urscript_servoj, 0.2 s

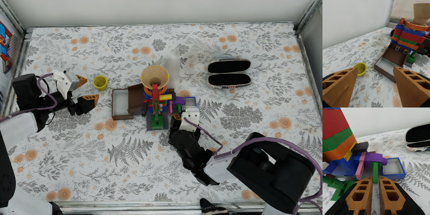R joints 51 110 32 50 38 29, 336 -59 49, 92 15 -37, 8 -98 -19, 9. L joints 9 100 47 13 59 32, 408 233 118, 56 -77 -32, -79 -60 7, 71. Camera 5 -2 845, 42 0 -91, -1 -100 -1
servoj([0.8829, 1.9138, 0.5584, 0.8732, 0.6697, 0.5098]) # right
rq_move(231) # right
servoj([0.1658, 1.7514, 0.8216, 0.2287, 1.0220, 0.5583]) # left
rq_move(60) # left

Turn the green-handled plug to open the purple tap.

servoj([0.9188, 1.9537, 0.6009, 0.8656, 0.8022, 0.3817]) # right
rq_move(246) # right
servoj([0.0912, 1.6100, 0.7354, 0.1938, 0.9591, 0.3464]) # left
rq_move(58) # left
